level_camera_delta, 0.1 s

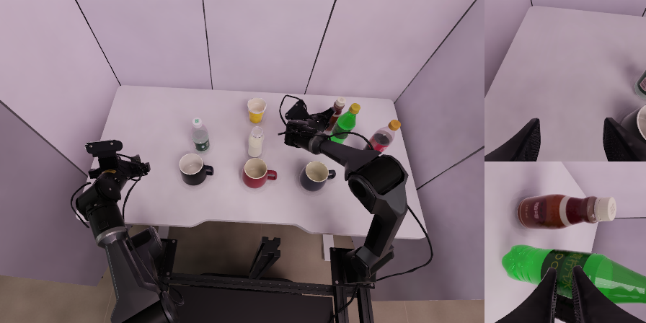R 287 749 536, 59 57 57, 55 -80 23, 11. L -303 682 352, -11 66 74, 99 1 14, 49. Camera 925, 2 89 46, 100 -2 0

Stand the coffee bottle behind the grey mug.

R499548543476502505499 L500500500500500500501
